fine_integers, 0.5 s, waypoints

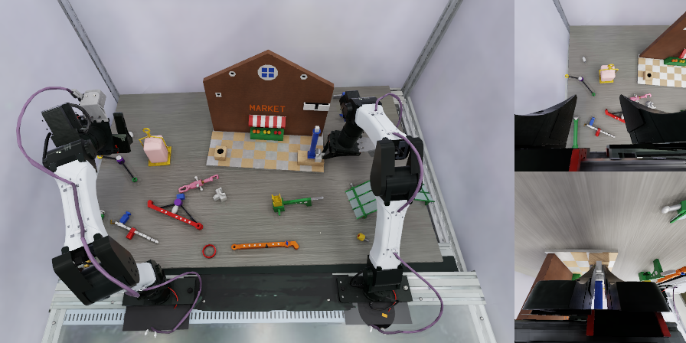R 427 -215 53, 0 14 -99, -100 8 1, 14. L 360 411 257, 82 -1 -57, 0 -100 2, 86. Camera -162 7 966, 50 1 -87, -1 -100 -2
42679,-21527,5276,-20644,22351,1490,1362,36046,41125,25725,27732,107,14417,8620

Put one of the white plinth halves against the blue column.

42829,-20326,5176,-20560,22422,1485,1257,36047,41103,25696,27740,107,14404,8620
